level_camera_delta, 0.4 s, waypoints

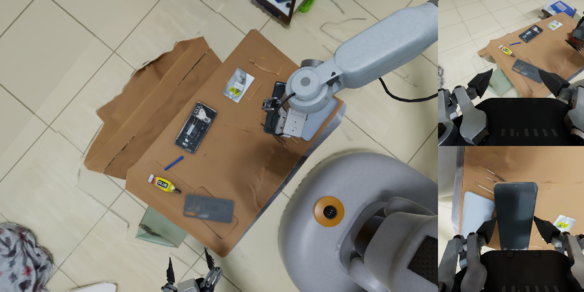R 188 910 151, 0 100 0, -97 0 26, 77. L -83 804 -233, -23 68 69, 95 0 32, 92. Camera 966, 0 100 6, 100 0 0

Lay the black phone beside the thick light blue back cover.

R525507533500535500487 L500500500500500500500
